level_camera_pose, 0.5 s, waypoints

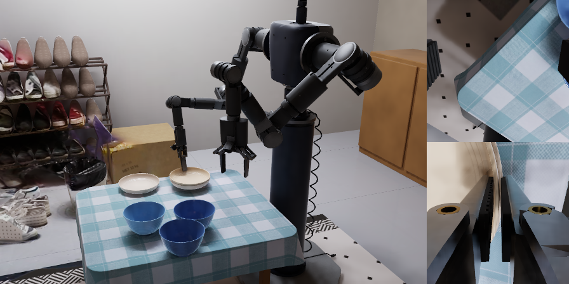R -145 890 2066, 13 93 -34, -31 36 88, 5. L 70 613 1368, 3 100 2, -88 2 47, 74. Camera 944, 0 34 94, 100 0 0
R464723767513593466469536588005 L518653592503600502412502547074

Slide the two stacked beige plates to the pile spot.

R476721739512593465468537587000
